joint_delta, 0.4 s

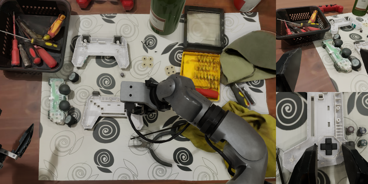R joints -76 -34 66 13 39 40 48, 289 23 22, -8 57 -82, 100 1 -9, 32. L joints 2 26 63 -35 -10 54 -75, 225 286 122, 89 -34 -29, -35 -94 4, 80. Camera 163 5 812, 20 1 -98, 4 -100 0

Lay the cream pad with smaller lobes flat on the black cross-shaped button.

R478486491483512529507499
